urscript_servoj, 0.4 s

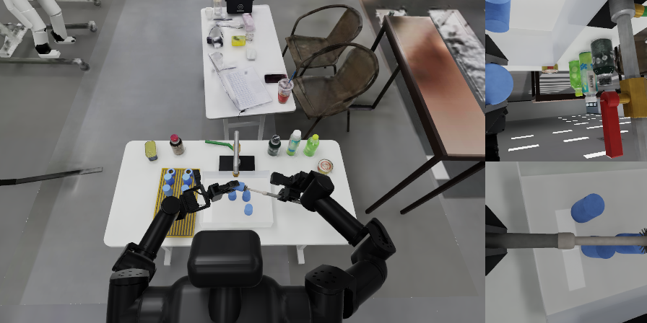R joints -38 -51 54 -99 -3 42 62, 454 -226 114, 6 35 -93, 99 -17 0, 15. L joints -20 20 -28 -73 99 45 -9, 492 -13 155, 42 -90 -14, -3 -17 98, 37. Camera -7 -29 1252, 49 -1 -87, -1 -100 1
servoj([-0.6646, -0.8937, 0.9458, -1.7344, -0.0442, 0.7406, 1.0895]) # right
rq_move(219) # right
servoj([-0.3519, 0.3517, -0.4877, -1.2771, 1.7344, 0.7900, -0.1494]) # left
rq_move(167) # left

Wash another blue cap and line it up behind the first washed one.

servoj([-0.6316, -0.9465, 0.9264, -1.7008, -0.0609, 0.6658, 1.0849]) # right
rq_move(255) # right
rq_move(202) # left
